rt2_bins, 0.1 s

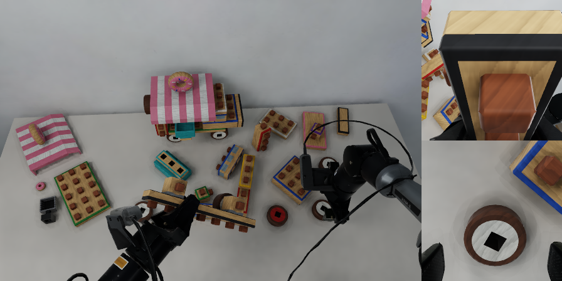R 292 -283 57, 1 1 -100, 99 -15 1, 70. L 227 47 261, 78 -63 -8, -31 -49 81, 31. Camera 14 15 800, 54 -3 -84, -5 -100 0

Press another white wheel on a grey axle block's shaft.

0 128 127 123 127 129 128 72 131 129 125 127 127 134 255
